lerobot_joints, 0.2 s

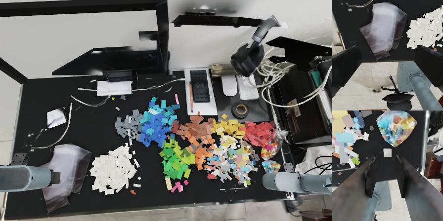R joints 154 -83 -96 -90 10 112 14, 413 -297 46, 1 0 -100, -13 -99 0, 27. L joints -150 -88 104 -113 -8 131 -17, 457 404 192, 2 -1 -100, -1 -100 1, 88. Camera 432 72 810, 31 -3 -95, -5 -100 1
{"right_j1.pos": 153.7, "right_j2.pos": -83.0, "right_j3.pos": -96.4, "right_j4.pos": -89.5, "right_j5.pos": 9.7, "right_j6.pos": 111.5, "right_j7.pos": 14.2, "right_grip.pos": 31, "left_j1.pos": -149.7, "left_j2.pos": -87.9, "left_j3.pos": 103.5, "left_j4.pos": -113.5, "left_j5.pos": -8.4, "left_j6.pos": 130.5, "left_j7.pos": -16.9, "left_grip.pos": 100}

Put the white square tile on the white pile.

{"right_j1.pos": 153.1, "right_j2.pos": -83.2, "right_j3.pos": -96.5, "right_j4.pos": -88.3, "right_j5.pos": 9.6, "right_j6.pos": 110.0, "right_j7.pos": 14.5, "right_grip.pos": 30, "left_j1.pos": -149.7, "left_j2.pos": -87.9, "left_j3.pos": 103.5, "left_j4.pos": -113.5, "left_j5.pos": -8.4, "left_j6.pos": 130.5, "left_j7.pos": -16.9, "left_grip.pos": 99}
